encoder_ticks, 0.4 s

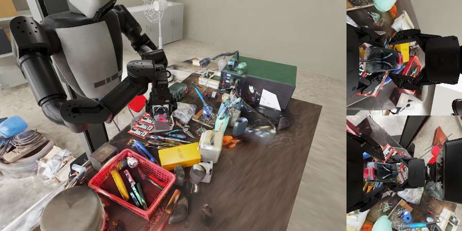R joints -57 -17 75 -113 16 48 87, 293 104 142, -24 29 -93, 76 65 1, 92. L joints 35 45 -3 -150 23 47 -14, 294 103 111, 51 -60 -62, -76 -64 0, 77. Camera 762 -529 733, -42 67 -61, 84 54 1
1401,1860,2906,766,2228,2594,3037,92,2443,2555,2016,345,2304,2579,1891,77

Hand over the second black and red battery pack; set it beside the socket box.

1364,1833,2868,742,2206,2594,3085,92,2442,2555,2016,344,2304,2579,1891,36
